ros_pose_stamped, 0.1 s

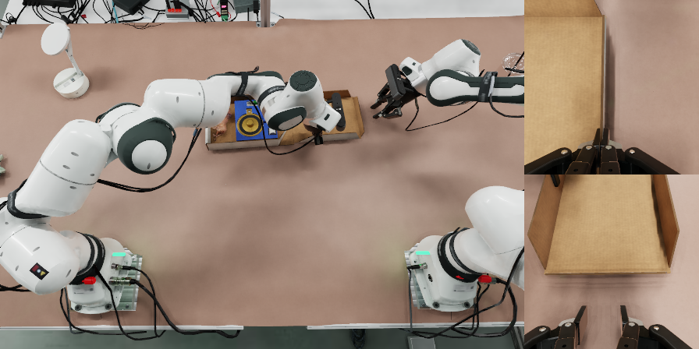R 526 -400 28, -7 51 -86, 100 7 -3, 40. L 420 -180 32, 1 -26 -97, -100 -7 1, 4. Camera -91 14 1037, 34 1 -94, 0 -100 -1
right_pose: {position: {x: 0.5264, y: -0.3996, z: 0.0282}, orientation: {x: -0.659, y: -0.702, z: -0.170, w: 0.207}}
right_gripper: {position: 0.0399}
left_pose: {position: {x: 0.4199, y: -0.1797, z: 0.0318}, orientation: {x: 0.726, y: -0.675, z: 0.094, w: 0.092}}
left_gripper: {position: 0.0039}

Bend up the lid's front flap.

right_pose: {position: {x: 0.5298, y: -0.3859, z: 0.0323}, orientation: {x: -0.641, y: -0.684, z: -0.238, w: 0.254}}
left_pose: {position: {x: 0.4219, y: -0.1704, z: 0.0493}, orientation: {x: 0.725, y: -0.666, z: 0.126, w: 0.125}}
left_gripper: {position: 0.0000}
